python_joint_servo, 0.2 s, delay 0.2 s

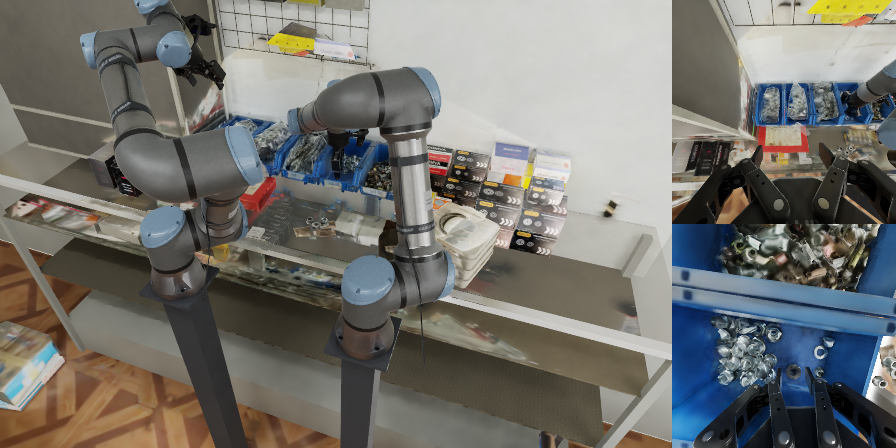R joints -53 -117 -94 -59 90 117, 583 1 76, 0 0 -100, -98 -18 0, 40. L joints -45 -54 -110 -85 69 41, 383 333 421, 49 -2 -87, 0 -100 2, 88. Camera -696 -447 978, 72 26 -65, 34 -94 0
right.servo_j([-0.923, -2.043, -1.638, -1.026, 1.571, 2.040])
right.gripper.move(0.040)
left.servo_j([-0.785, -0.944, -1.920, -1.484, 1.204, 0.708])
left.gripper.move(0.088)

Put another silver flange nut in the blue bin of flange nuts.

right.servo_j([-0.889, -1.925, -1.647, -1.136, 1.570, 2.095])
right.gripper.move(0.041)
